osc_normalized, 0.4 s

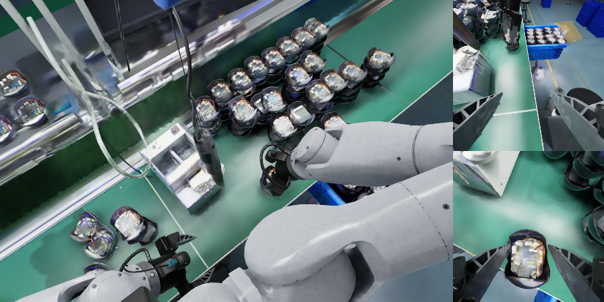R 178 -375 60, 28 13 -95, 41 -91 0, 64. L 125 -91 107, -6 -70 -71, -100 9 0, 81. Camera 45 -114 841, 32 -24 -92, -61 -79 -1

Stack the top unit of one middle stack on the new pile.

[0.044, -0.012, 0.260, -0.009, 0.000, -0.012, -0.78, 0.000, 0.000, 0.000, 0.000, 0.000, 0.000, -1.00]
